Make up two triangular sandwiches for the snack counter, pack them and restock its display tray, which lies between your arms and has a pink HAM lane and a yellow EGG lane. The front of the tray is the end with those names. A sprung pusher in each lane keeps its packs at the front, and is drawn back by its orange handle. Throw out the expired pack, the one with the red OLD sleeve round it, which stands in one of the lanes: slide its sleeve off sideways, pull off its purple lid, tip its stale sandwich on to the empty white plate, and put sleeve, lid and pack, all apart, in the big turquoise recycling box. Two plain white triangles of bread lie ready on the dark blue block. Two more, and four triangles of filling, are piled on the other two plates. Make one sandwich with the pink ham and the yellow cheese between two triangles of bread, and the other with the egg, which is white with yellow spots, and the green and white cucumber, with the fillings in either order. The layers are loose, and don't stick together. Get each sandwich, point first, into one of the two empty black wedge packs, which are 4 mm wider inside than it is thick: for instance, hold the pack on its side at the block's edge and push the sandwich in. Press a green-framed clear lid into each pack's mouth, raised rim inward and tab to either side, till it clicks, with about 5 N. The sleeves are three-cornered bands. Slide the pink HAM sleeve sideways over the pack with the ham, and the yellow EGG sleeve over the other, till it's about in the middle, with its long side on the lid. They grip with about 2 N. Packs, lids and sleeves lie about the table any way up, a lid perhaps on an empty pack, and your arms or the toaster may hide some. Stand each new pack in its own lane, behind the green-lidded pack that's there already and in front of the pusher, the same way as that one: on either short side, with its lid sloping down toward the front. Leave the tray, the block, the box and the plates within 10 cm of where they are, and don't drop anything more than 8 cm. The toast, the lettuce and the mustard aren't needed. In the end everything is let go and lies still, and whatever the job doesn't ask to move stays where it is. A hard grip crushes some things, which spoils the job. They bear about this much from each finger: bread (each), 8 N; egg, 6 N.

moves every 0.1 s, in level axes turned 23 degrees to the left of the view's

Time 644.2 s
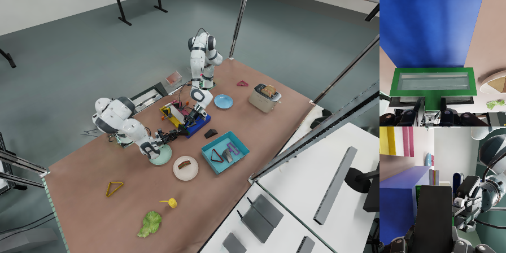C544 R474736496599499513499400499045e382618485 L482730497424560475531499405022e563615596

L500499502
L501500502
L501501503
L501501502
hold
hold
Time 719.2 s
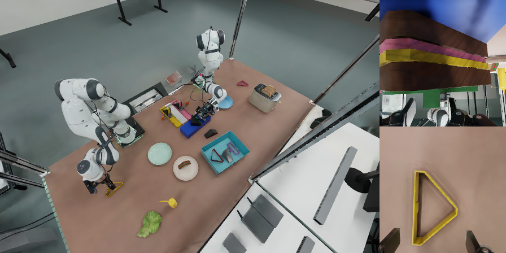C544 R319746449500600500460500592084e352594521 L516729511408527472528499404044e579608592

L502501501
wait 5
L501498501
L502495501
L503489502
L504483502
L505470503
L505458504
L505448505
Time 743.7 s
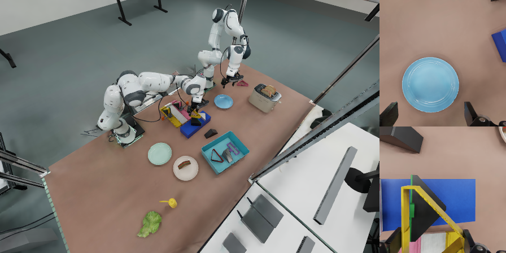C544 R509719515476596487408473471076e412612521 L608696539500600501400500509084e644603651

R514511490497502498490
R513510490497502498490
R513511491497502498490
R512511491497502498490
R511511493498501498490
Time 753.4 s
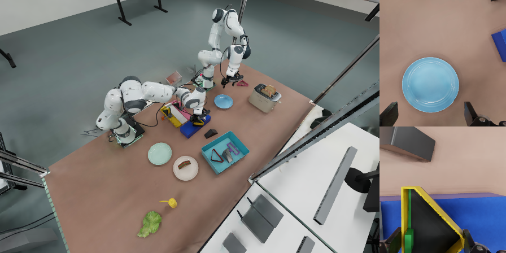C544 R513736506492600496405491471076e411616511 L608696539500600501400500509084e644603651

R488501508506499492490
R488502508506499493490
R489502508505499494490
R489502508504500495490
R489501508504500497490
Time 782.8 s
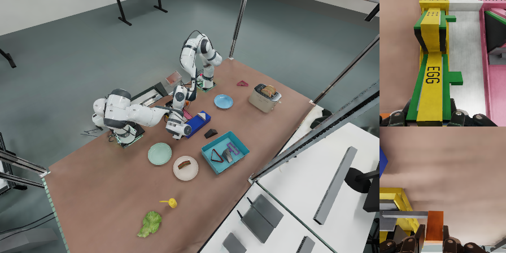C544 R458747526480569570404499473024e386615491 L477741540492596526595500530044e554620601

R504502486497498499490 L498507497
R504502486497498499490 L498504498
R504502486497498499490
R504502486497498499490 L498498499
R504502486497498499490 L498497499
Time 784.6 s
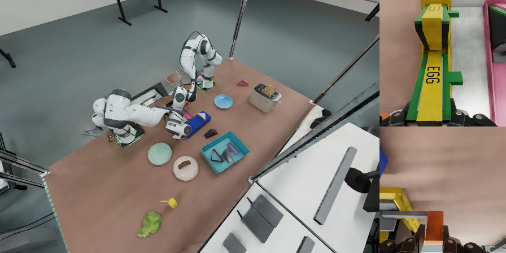C544 R458747526480569570404499473024e386615491 L476743540491596526595500530044e553622600

R504502486497498499490 L500508500
R504502486497498499490 L500508500
R504502486497498499490 L499507499
R504502486497498499490 L499506499
R504502486497498499490 L499505499
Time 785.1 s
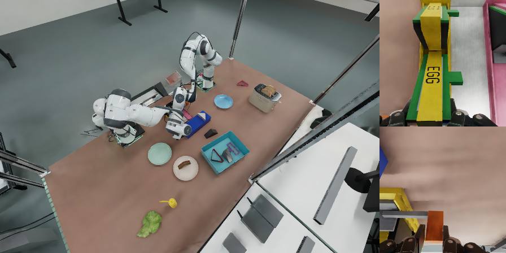C544 R458747526480569570404499473024e386615491 L476745540492596526595500531044e553622600

R504502486497498499490 L500505498
R504502486497498499490 L500504498
R504502486497498499490 L500504498
R504502486497498499490 L500503498
R504502486497498499490
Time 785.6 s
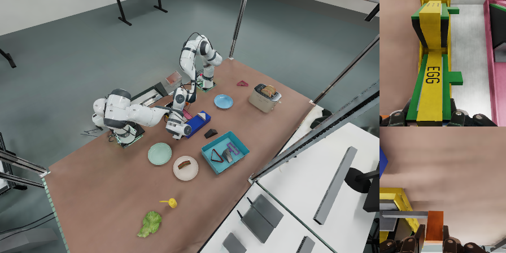C544 R458747526480569570404499473024e386615491 L476746540492596526595500530044e553623600

R504502486497498499490
R504502486497498499490
R504502486497498499490 L499498500
R504502486497498499490 L499498501
R504502486497498499490 L499498501
R504502486497498499490 L499498501
R504502486497498499490
R504502486497498499490
R504502486497498499490
R504502486497498499490
R504502486497498499490 L501499501500500500514
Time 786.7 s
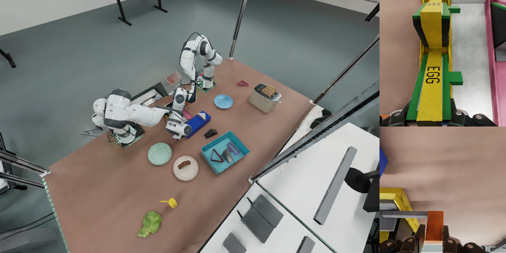C544 R458747526480569570404499473024e386615491 L476746540491596526595501530044e553623600

R504502486497498499490 L501499501500500500514
R503502488497498499490 L501497501500500500514
R502502490497498499490 L501495501500500500510
R501502493497498499490 L501485501
R500502497497498499490 L502475501
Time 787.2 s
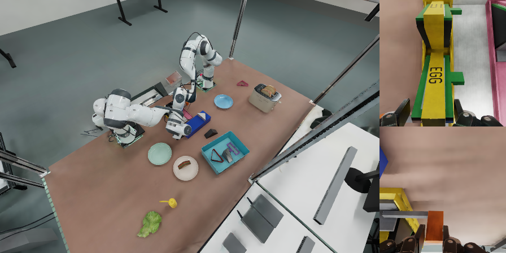C544 R458747526480569570404499473024e386615491 L475744539490596525595502530058e553622600

R499502500497498499490 L504459502
R498502503497498499490 L506446503
R498502506497498499490 L509438502500499497500
R497502507497498498490 L511436501500499495500
R497502507497499498490 L512447501499498495500
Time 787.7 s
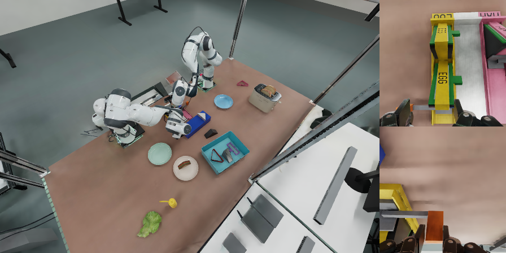C544 R457747528479568570404499472024e387615491 L473724540487595527595505529058e559615602

R497502507497499498490 L511460501499498494500
R498502505496500498490 L511479501499498494500
R498502504496500498490 L510493501499499494500
R498502504496500498490 L510501500498499494500
R498502504496500498490 L510504499498499494500
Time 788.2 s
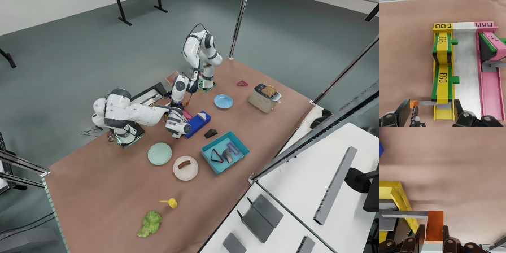C544 R457747529478568570404499471024e387615491 L474715540486595527595505530058e562612603

R498502504496500498490 L510504499498499494500
R498502504496500498490 L510504499498499494500
R498502504496500498522 L510504499498499494500
R498502504496500498522 L508503500499499495500
R498502504496500498522 L505503501499499496500
R497501504497500499515 L502502500
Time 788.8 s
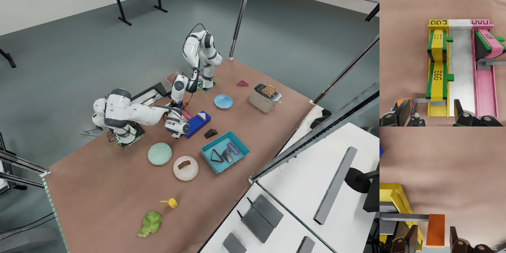C544 R457748530480569569404500472045e387615491 L476715540491596526595501530058e562612604

R497496501
R498493497
R499493494
R499493494 L500502499
R498494496
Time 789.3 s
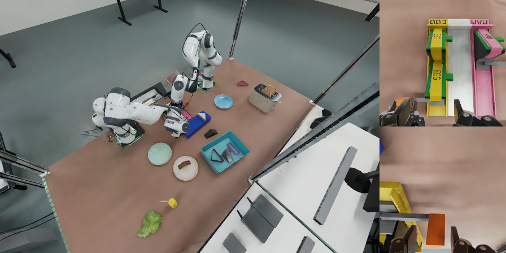C544 R457748531480571568404500471046e387614492 L476715540492596525595500531058e562612604

R498496499
R497497501
R497498502
R499498502
R500498500
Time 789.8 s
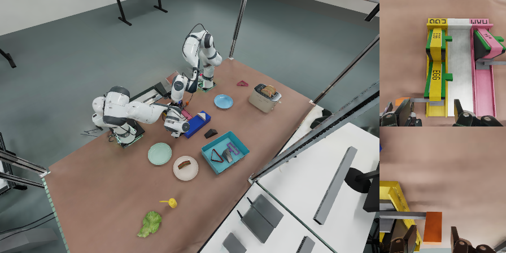C544 R456747530479571567404499471046e386612493 L476716540492596525595500531058e562612604

R503492494
R506486489
R509477480
R513469472
R514470472
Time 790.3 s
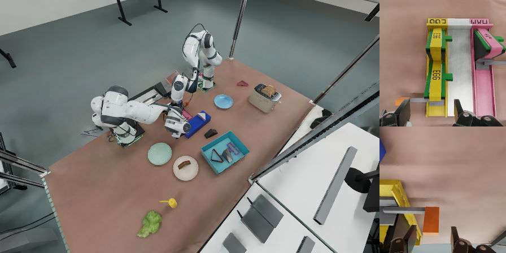C544 R456742525479570568404498472046e384611494 L476716540492596525595500531058e562612604

R514474476
R511483485
R509491493
R507496497
R506497498
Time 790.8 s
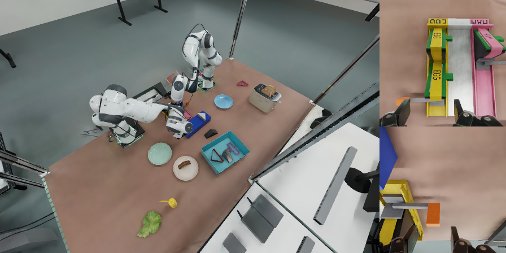C544 R458737520479571567404498472046e383610495 L476716540492596525595500531058e562612604

R506498498
R506498498
R506498498
R505498499
R503500499
R502501500
R501502501
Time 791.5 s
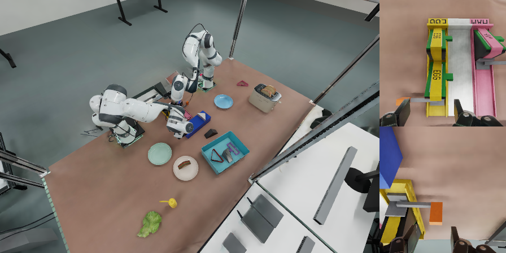C544 R459736520479571568404500471046e383610495 L476716540492596525595500531058e562612604

R501502501
R501502501
R501502501
R501502501
R501502501
R501502501
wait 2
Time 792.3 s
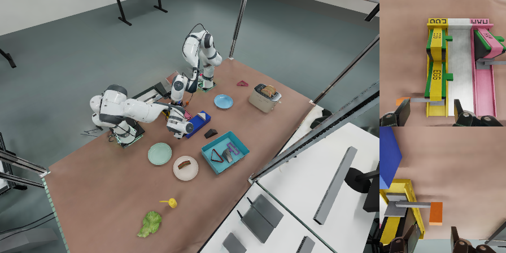C544 R459736520479570568404500471046e384610495 L476716540492596525595500531058e562612604

hold
hold
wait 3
L510498493500498500510
L520497486500497500510
L542493471500493499510
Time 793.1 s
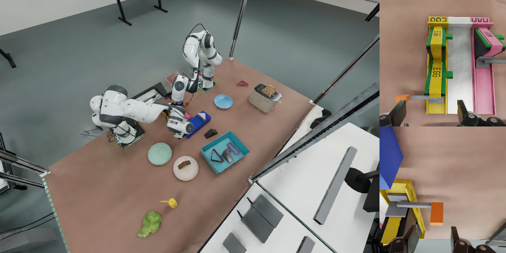C544 R459736520479570568404500471046e384610495 L478716537491597525595500532068e563612603

L562490459500490498500
R500497500 L581486452499488498500
R500493500 L593482451500487498500
R500477500 L598479454500487498500
R499460500 L598478457501487498500
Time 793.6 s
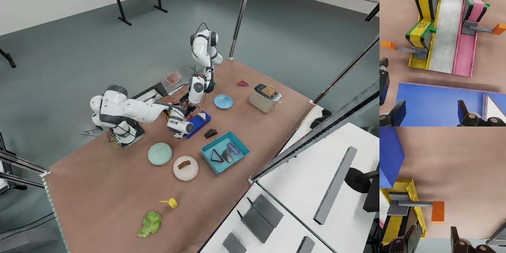C544 R460736520480570569404500472046e384610495 L501713516490597521589499546068e569610599

R498449499 L598479465501487497500
R494444496 L598481470501487497500
R491458495496499500500 L600482481501487497500
R489473496496499500500 L603482490501487498500
R489487498496499500500 L605481498501487498500
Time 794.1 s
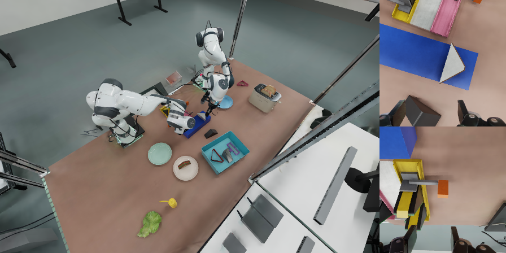C544 R462720520480569569404501471046e381604503 L542707497491598516578497563068e581605596

R490494499 L606480503501487499500
R490498500 L605480505501487499500
R490498500 L604481505501487500500
R490498500 L602481508501487500500
R490498500 L601481510501487500500
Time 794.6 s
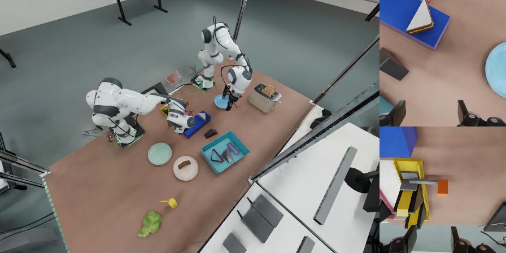C544 R461719520480570569404501471046e381603504 L583701491492599513565496576068e593601597

R490499500 L600479516501487499500
R492499500 L599477521501487499500
R495499500 L597475526500487500500
R498499500 L596475528500487501500
L595475529500487501500
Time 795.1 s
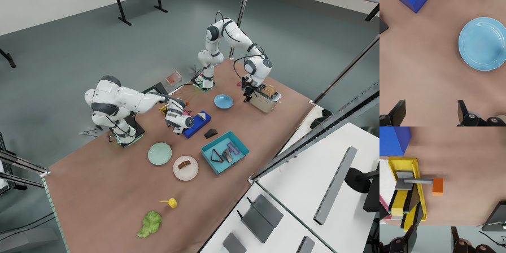C544 R459719520479571568404500471046e380602506 L623692492494599510550495587068e604598600

L594476529500487501500
R502501499 L594479529500487500500
R502501500 L594481527500487500500
R502501500 L596486527501487499500
R502501500 L597491526501487499500
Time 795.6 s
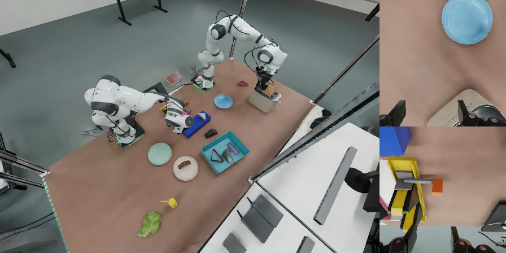C544 R459719520479571567404500471046e380601507 L661685501494600505533497594068e612597601

R502501500 L599497524501487499500
R502501500 L598502521501487499500
R502501500 L599504519502486499500
R502501500 L600505518502486499500
R502501500 L599508519502486498500
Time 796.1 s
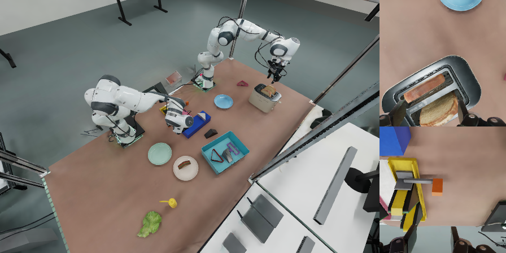C544 R459719520479571567404500471046e380601507 L700685510495600502516498599068e618603591

R502501500 L598513519502486498500
R502501500 L595522522501485499500
R502501500 L593529524500485499500e554538471
R502501500 L592535527500484499500e559540479
R502501500 L591538528499483499500
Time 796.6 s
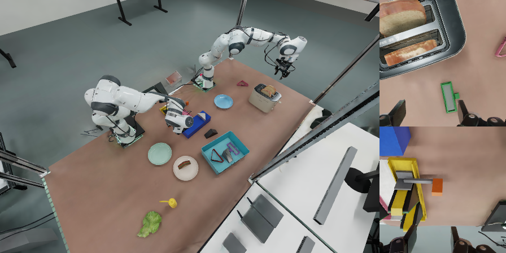C544 R459719520479571568404500471046e379601507 L737694521498600503497497600068e635616579

R502501500 L588542526498484498500
R502500500 L585546524498484498500
R502500499 L571560519499488498500
R502500499 L559571515499491498500
R502499499 L545584511499494499500e540548498
